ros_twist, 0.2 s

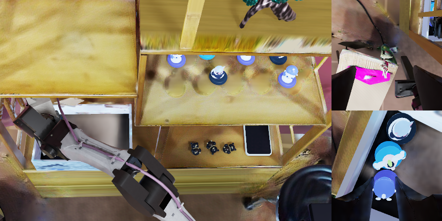R 337 197 38, 52 23 -82, 43 -90 2, 32. L 280 391 308, 45 -4 -89, -3 -100 3, 87. Camera -110 -6 1166, 43 -10 -90, -3 -100 9

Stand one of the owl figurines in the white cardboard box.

right_twist: {linear: {x: -0.001, y: 0.003, z: -0.002}, angular: {x: 0.00, y: 0.00, z: 0.00}}
right_gripper: {position: 0.014}
left_twist: {linear: {x: 0.000, y: 0.000, z: 0.000}, angular: {x: 0.00, y: 0.00, z: 0.00}}
left_gripper: {position: 0.087}
